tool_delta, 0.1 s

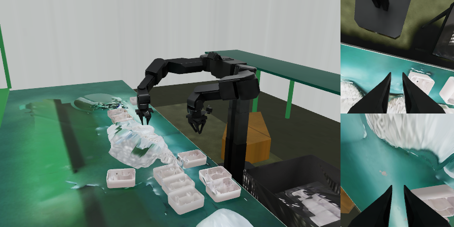R -155 715 1768, 2 100 0, -97 2 -26, 26. L 149 655 1521, 14 99 10, 59 0 -81, 25. Camera 765, 0 34 94, 100 0 0

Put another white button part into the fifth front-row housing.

R502501497498498482501 L500500500500500500501
